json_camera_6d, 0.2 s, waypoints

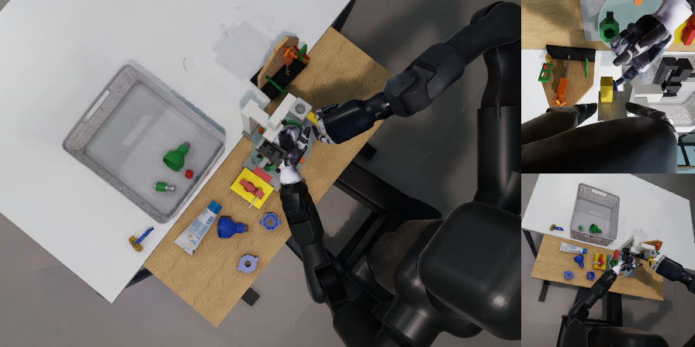R 133 -118 1085, -41 -19 89, -59 80 -10, 30, tips -30 95 160, -34 144 176, -32 94 110, -52 98 108, -68 101 103. L 90 -121 1175, 54 -58 -61, -67 -73 10, 55, tips -7 103 161, -6 179 166, 9 105 109, 27 109 111, 48 115 108. Camera 1351, 0 -10 -99
{"right": {"position": [0.133, -0.118, 1.085], "rotation": [0.701, 0.563, 0.437, -0.585, 0.805, -0.098], "gripper": 0.030, "thumb": [-0.030, 0.095, 0.160], "index": [-0.034, 0.144, 0.176], "middle": [-0.032, 0.094, 0.110], "ring": [-0.052, 0.098, 0.108], "little": [-0.068, 0.101, 0.103]}, "left": {"position": [0.090, -0.121, 1.175], "rotation": [0.504, -0.353, 0.788, -0.671, -0.735, 0.100], "gripper": 0.055, "thumb": [-0.007, 0.103, 0.161], "index": [-0.006, 0.179, 0.166], "middle": [0.009, 0.105, 0.109], "ring": [0.027, 0.109, 0.111], "little": [0.048, 0.115, 0.108]}}

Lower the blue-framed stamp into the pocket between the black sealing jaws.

{"right": {"position": [0.133, -0.120, 1.075], "rotation": [0.695, 0.558, 0.453, -0.585, 0.805, -0.094], "gripper": 0.037, "thumb": [-0.030, 0.096, 0.160], "index": [-0.034, 0.144, 0.176], "middle": [-0.032, 0.094, 0.110], "ring": [-0.052, 0.098, 0.108], "little": [-0.068, 0.101, 0.103]}, "left": {"position": [0.086, -0.087, 1.186], "rotation": [0.419, -0.232, 0.878, -0.687, -0.713, 0.140], "gripper": 0.061, "thumb": [-0.007, 0.103, 0.161], "index": [-0.006, 0.179, 0.166], "middle": [0.009, 0.105, 0.109], "ring": [0.027, 0.109, 0.111], "little": [0.048, 0.115, 0.108]}}
